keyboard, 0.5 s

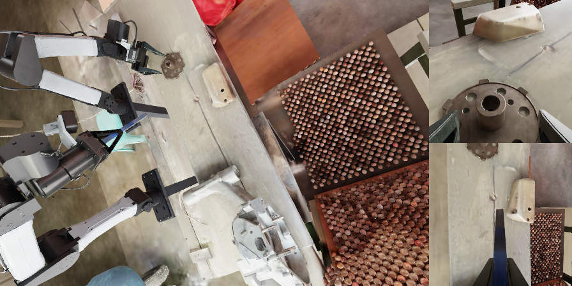R -442 395 -6, 15 85 51, 82 -39 42, 10. L -513 663 255, 91 32 -28, -28 -3 -96, 61. Camera 704, -40 91 -5, 91 40 0

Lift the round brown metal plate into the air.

R> x10 L> d9 f8 s1
